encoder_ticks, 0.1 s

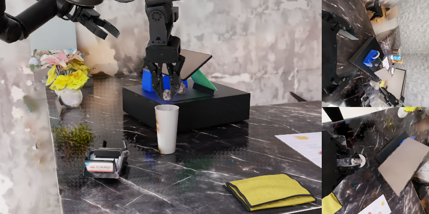R joints -66 -27 70 -98 -57 74 9, 458 7 173, 15 35 -92, 92 -40 -1, 22. L joints 1 26 53 -102 -16 32 -95, 374 534 274, 69 -43 -58, -51 -86 2, 103. Camera 225 -1017 416, 20 94 -26, 98 -21 -1
1300,1742,2847,937,1397,2893,2147,22,2062,2346,2650,889,1864,2409,972,103

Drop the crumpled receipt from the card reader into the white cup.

1284,1761,2858,962,1398,2890,2151,0,2062,2346,2650,889,1864,2409,972,103
